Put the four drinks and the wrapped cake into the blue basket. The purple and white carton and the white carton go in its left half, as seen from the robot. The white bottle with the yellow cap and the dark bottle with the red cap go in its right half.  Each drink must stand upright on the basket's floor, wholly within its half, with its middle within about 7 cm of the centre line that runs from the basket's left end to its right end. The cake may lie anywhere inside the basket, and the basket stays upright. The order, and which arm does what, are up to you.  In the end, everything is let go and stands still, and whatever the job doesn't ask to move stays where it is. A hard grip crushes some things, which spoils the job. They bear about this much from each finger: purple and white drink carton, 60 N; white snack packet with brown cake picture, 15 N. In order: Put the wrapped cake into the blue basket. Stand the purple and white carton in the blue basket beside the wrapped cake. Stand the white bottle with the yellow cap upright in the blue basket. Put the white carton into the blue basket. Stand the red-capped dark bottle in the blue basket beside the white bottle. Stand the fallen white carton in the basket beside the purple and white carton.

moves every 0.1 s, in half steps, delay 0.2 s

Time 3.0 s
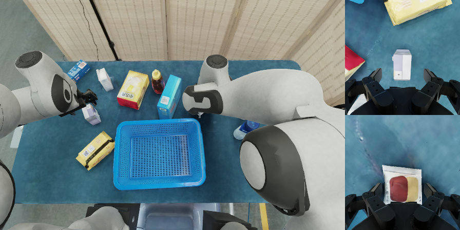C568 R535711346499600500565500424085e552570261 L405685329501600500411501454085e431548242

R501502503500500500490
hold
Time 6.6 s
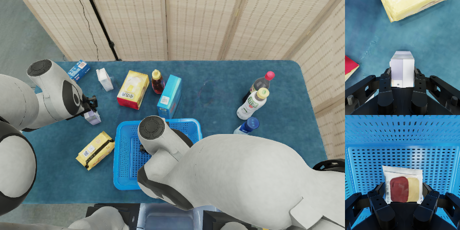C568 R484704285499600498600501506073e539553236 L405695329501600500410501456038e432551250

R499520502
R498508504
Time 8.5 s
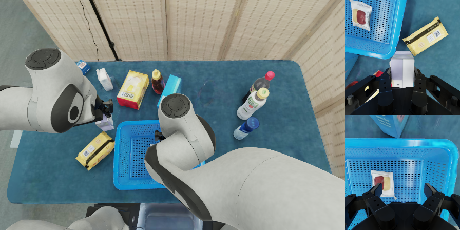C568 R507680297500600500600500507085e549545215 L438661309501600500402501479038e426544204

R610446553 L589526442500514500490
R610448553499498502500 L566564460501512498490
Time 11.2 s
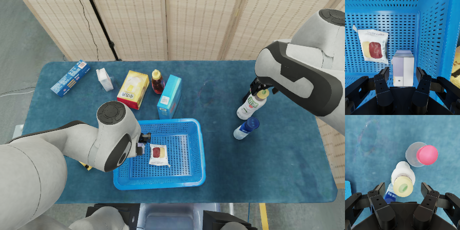C568 R585660334499600499599501512063e564548227 L463688294502600500400502495056e433543217

R500502500503500499460 L459452558492496503529
R500502500503500499460 L441486596487494502526
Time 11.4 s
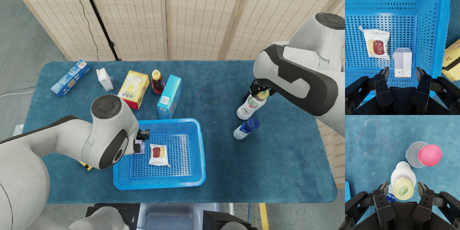C568 R585661334499600499599501512057e564548228 L461679296502600500400502493059e430543212

R499500497500500500460 L437498612486494502517
R499500497500500500462 L433502621485494499509
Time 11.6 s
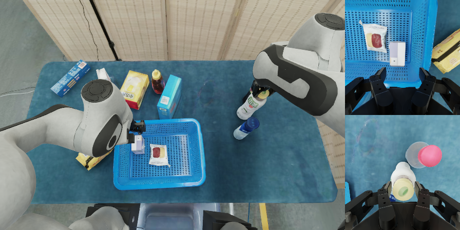C568 R585661335499600500599501512038e564548228 L455676305502600497400501491076e431543217

R498500499500500500463 L432500618485492499500
R500500500500500500463 L434498614485492499500
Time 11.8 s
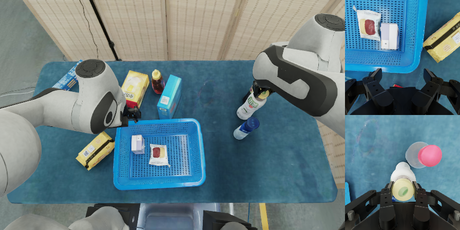C568 R585661335499600499599501512037e564548228 L448677318502600492401501489085e434544227

L433498616485494499500
L434500619486494497500
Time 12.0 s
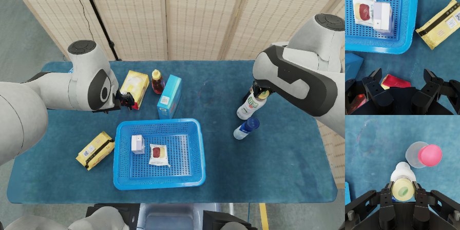C568 R585661335499600499599501512037e564548228 L441676329503599487401501485085e437547239

L434500619486492497500
L435502617486492497500
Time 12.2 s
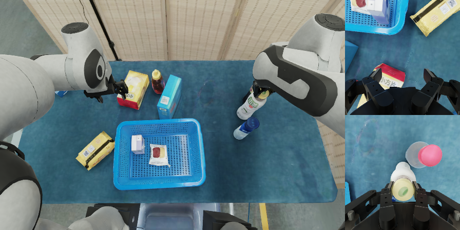C568 R585661335499600499599501512037e564548228 L434676341504598483401501483085e438552250

L435502617485494499500
L442508603486494497500
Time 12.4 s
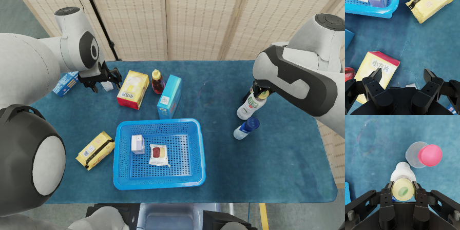C568 R585661335499600499599501512037e564548228 L427676353506598479402501480085e439558261

L448514590488494498500
L468514558492496498500
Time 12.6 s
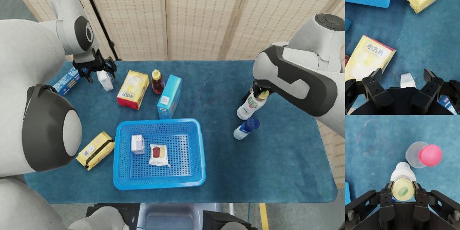C568 R585661335499600499599501512037e564548228 L420677364507596474403501478085e437567271

L481512537494498499500
L495506513
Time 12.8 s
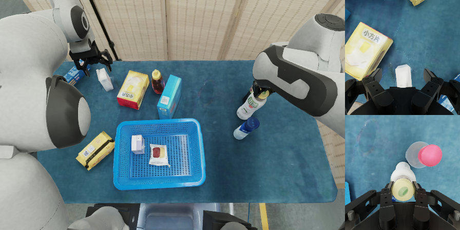C568 R585661335499600499599501512037e564548228 L416678371508596471403501476085e436573278

L497504505
L498504499
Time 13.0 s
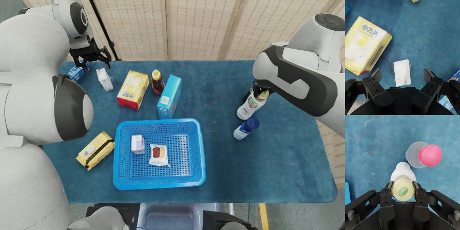C568 R585661335499600499599501512037e564548228 L416678373508595470403501476085e435577280

L499504497
L498504499
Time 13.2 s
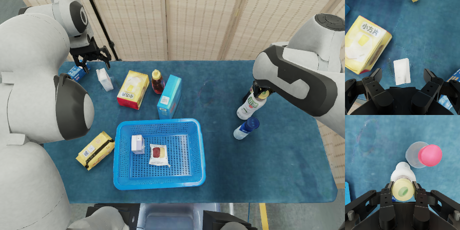C568 R585661335499600499599501512037e564548228 L416678373508595470403501476085e435577281

hold
hold
hold
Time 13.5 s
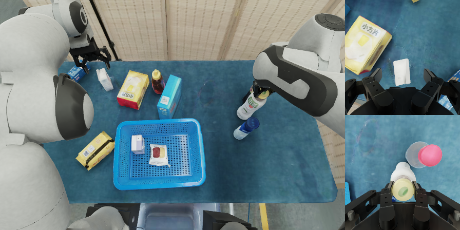C568 R585661335499600499599501512037e564548228 L416679373509595470403501476085e435577281

hold
R498488499 L502516501500498500500
R498474499 L505528503500496500500
R486442497 L507550504500496500468
R477416497 L505562503500496500468
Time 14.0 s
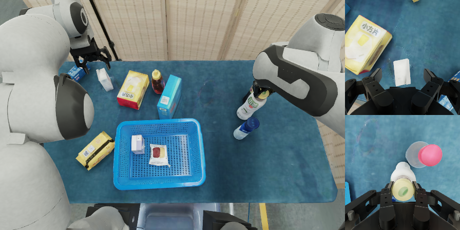C568 R585660334499600499599501512037e564547227 L416681373509595470403501474085e435578282

R437414487 L503548504502498501471
R409430480 L501530503503500499481
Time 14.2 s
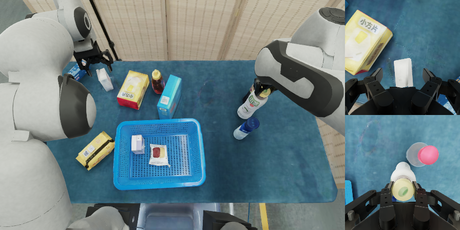C568 R583652334499600499599501512037e563546224 L417687373509595470404500473073e435581283

R386446468 L502506501501500498460
R385448461 L499500497500500500460
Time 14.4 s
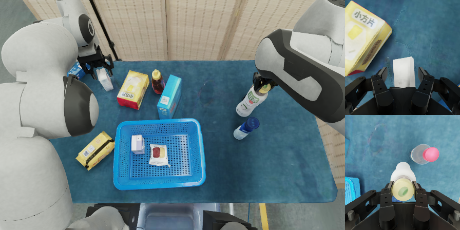C568 R574644332499600499599501513037e561545218 L417691374509595471404500473055e435582284

R393446451 L499500497500500500460
R393446446 L501500498500500500460
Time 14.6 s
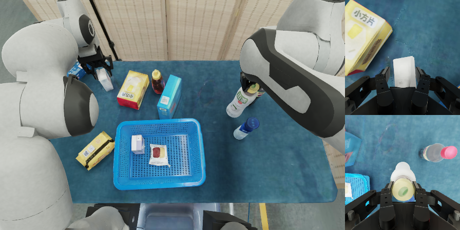C568 R561640328499600499599501513037e559544213 L417691373509595471404501473045e435582284

R395450437 L501500498500500500464
R399452430 L501500498500500500470
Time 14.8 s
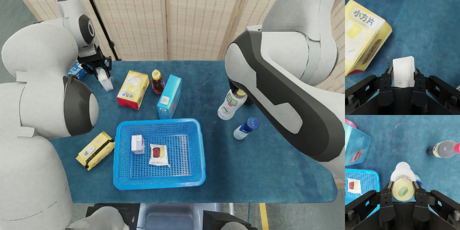C568 R550634323499600499599501513037e557543206 L417691373509595471404501473031e435582284

R403466418 L501500498500500500470
R406478413 L501500498500500500470
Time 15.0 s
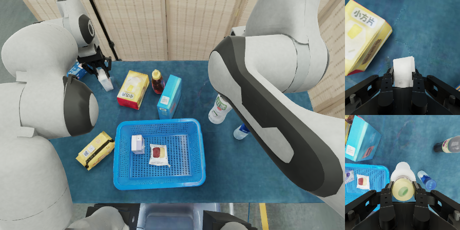C568 R539630316499600499599501513037e556543199 L417691373509595471404501473030e435582284

R413492403
R419496399
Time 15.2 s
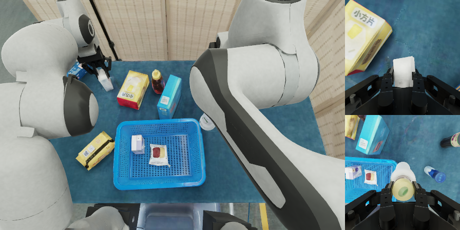C568 R529628307499600499599501513037e555544191 L417691373509595471404501473030e435582284

R432508397
R440520399
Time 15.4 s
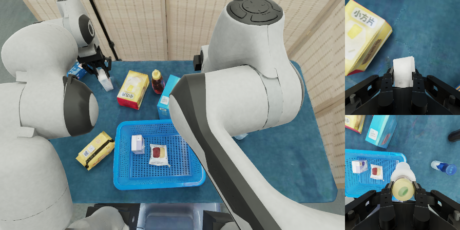C568 R520628296499600499599501513037e555545183 L417691373509595471404501473030e435582284

R456558416
R467586433
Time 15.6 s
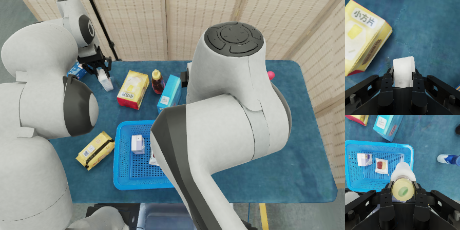C568 R514630285500600498599501513037e557547175 L417691373509595471404501473030e435582284

R481608459
R485608472
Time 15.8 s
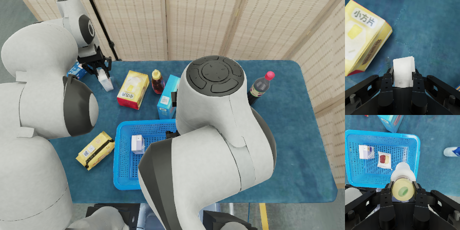C568 R510638278500600498599501513037e558549171 L417691373509595471404501473030e435582284

R490580488
R493560496
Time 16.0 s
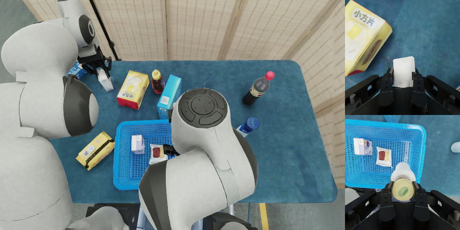C568 R509650274500600498599500513037e558548172 L417691373509595471404501473030e435582284

R498530504
R498518504
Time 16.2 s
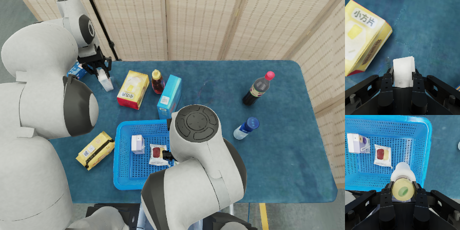C568 R508657273500600498599501512037e557548174 L417691373509595471404501473030e435582284

R496506503
R496500503
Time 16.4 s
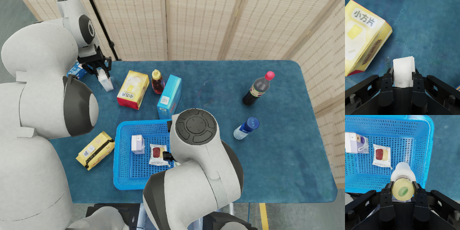C568 R508659273500600499599501512037e557547175 L417691373509595471404501473030e435582284

R498496504
R498496504
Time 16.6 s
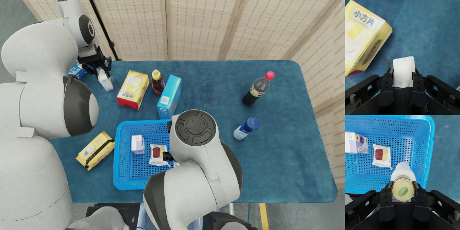C568 R508660273500600499599501512037e556547176 L417691373509595471404501473030e435582284

R498496504
R498496504
R498496504
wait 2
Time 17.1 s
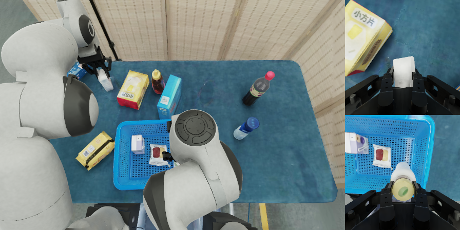C568 R508659273499600499599501512037e556547176 L417691373509595471404501473030e435582284

hold
R502500501500502500521 L500488500
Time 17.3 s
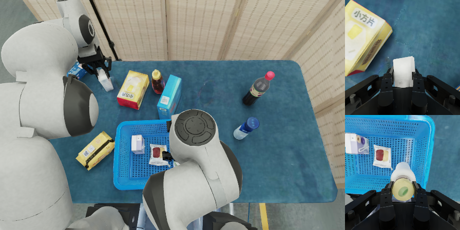C568 R508659273499600499599501512037e556547176 L417691373509595471404501473030e435582284

R502500501500502500521 L501476498
R502488501500500500521 L506442488
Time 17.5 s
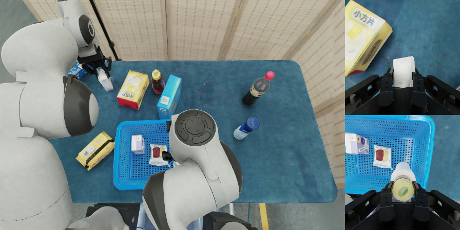C568 R508659273499600499599501512037e556547176 L417691373509595470404501473030e435582284

R501476498500500500515 L510416476
R509450500498500499506 L526408441500504500490
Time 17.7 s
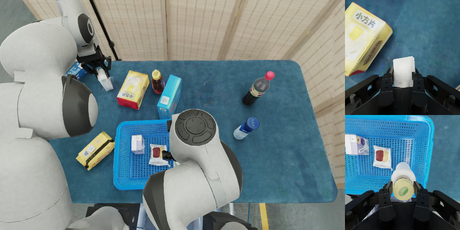C568 R508658274499600500599501511052e557547175 L417687372509595471404501473030e435579282

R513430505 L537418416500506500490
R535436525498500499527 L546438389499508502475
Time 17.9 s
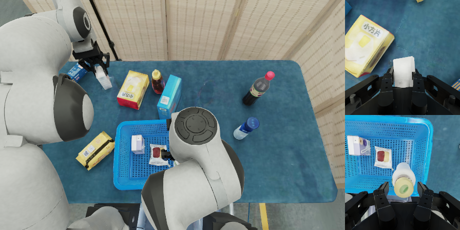C568 R508654274499600500599501511059e557548172 L419676368509595471404501474025e436571276

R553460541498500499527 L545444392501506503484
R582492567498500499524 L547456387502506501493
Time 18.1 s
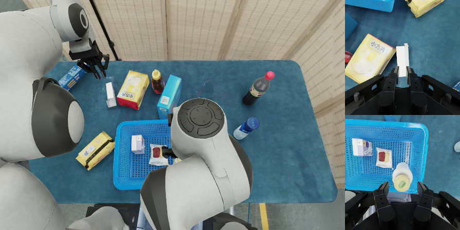C568 R510645276499600500599501511061e558549171 L425669357509595469403501476007e437562266

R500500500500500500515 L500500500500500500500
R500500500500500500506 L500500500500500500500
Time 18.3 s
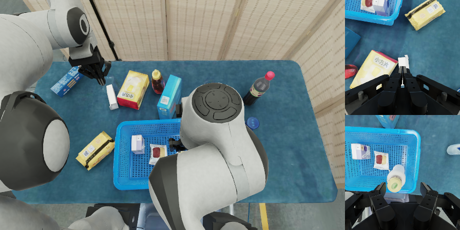C568 R518643282499600500599501511079e558548172 L430664345508595469402501479001e437555257

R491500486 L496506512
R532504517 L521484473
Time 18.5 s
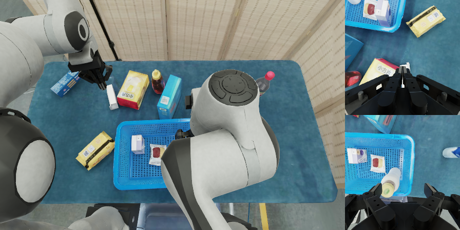C568 R514643280499600501599501512085e558548172 L427666349508595469403501478001e437554255

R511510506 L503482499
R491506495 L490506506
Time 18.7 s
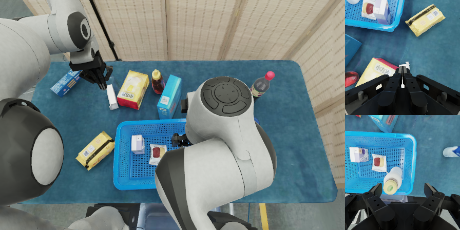C568 R519642283498600500599502510085e558548172 L431663344509595469402502479001e437554256

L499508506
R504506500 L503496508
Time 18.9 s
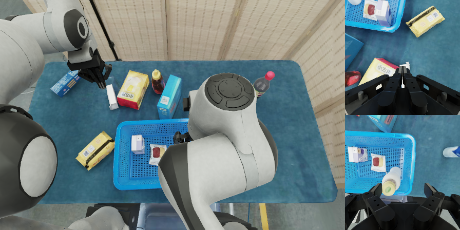C568 R517642282499600501599501511085e558548172 L429664344509594468402502478001e437554255

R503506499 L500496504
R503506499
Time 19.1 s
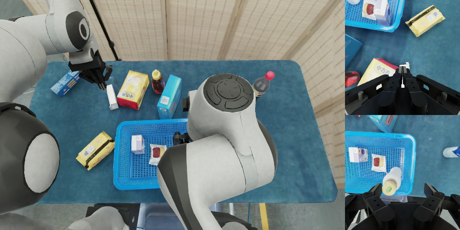C568 R517642282499600501599501511085e558548172 L430664345508595469402502479001e437554255

R503504499
L500498504
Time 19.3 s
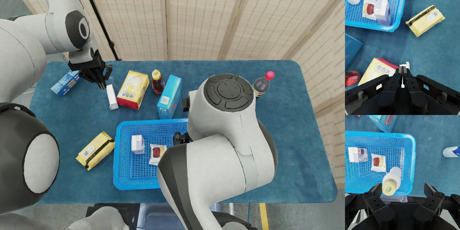C568 R518643282499600500599501511085e558548172 L430664345508594468402502479001e437554255

L500498504
L498498504
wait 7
R507502508 L497506505508498502540
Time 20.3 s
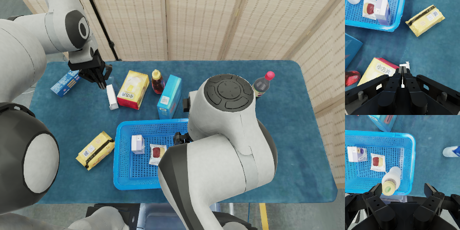C568 R518643282499600500599501511085e558548172 L429664345508595469402502479001e437554255

R517502515 L494514511514496503540
R543504538 L489532517530492507540
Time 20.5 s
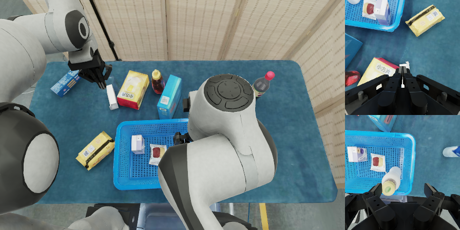C568 R518643282499600500599501511085e558548173 L429664346508595470402501478005e437554255

R559502555 L484546521542488510540
R580506575 L483556525551486515540
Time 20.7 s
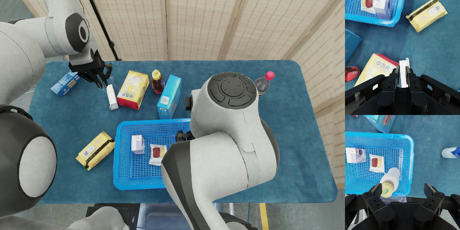C568 R522644285499600500599501511085e558547175 L428666348507598479403502475022e436553253

R589506585 L483560520548486516540
R596506588 L482556527547486518540
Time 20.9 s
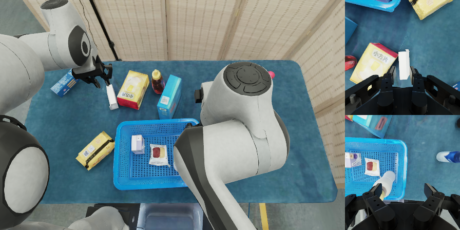C568 R530644293499600500599501511085e557546180 L426672351503600497404502471039e436551250

R596506588498498499500 L481554524545486517538
R592506588 L486540518532490512530
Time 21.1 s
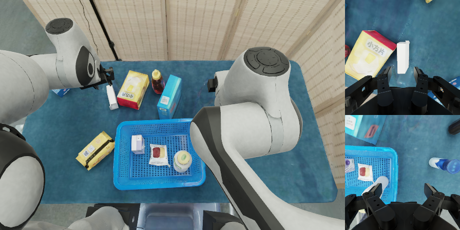C568 R540645302499600500599501510085e557544188 L424677354496599514406501466056e437551249

R593506589 L490528511520494508521
R595506590 L494506508507496504513
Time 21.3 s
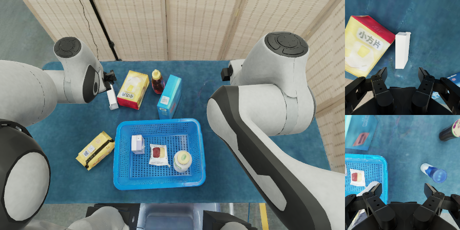C568 R550646311499600500599501511085e557543197 L423682356491596527407502463073e438552251

R596506588 L496498503
R593506589
